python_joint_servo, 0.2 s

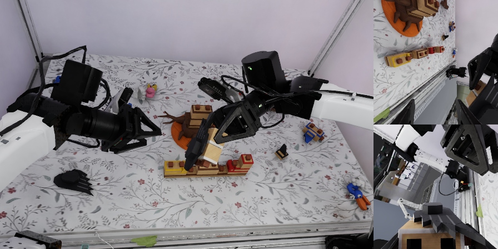R joints 52 112 94 -20 -72 20, 178 62 281, -56 80 -19, 54 19 -82, 74. L joints -20 67 51 -36 48 -39, 223 184 223, 14 -85 -51, -8 -53 85, 52. Camera -122 206 699, 62 -18 -77, -10 -98 15
right.servo_j([0.910, 1.953, 1.634, -0.354, -1.262, 0.345])
right.gripper.move(0.074)
left.servo_j([-0.348, 1.173, 0.897, -0.623, 0.844, -0.672])
left.gripper.move(0.052)

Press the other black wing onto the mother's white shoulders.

right.gripper.move(0.061)
left.servo_j([-0.312, 1.213, 0.909, -0.692, 0.701, -0.790])
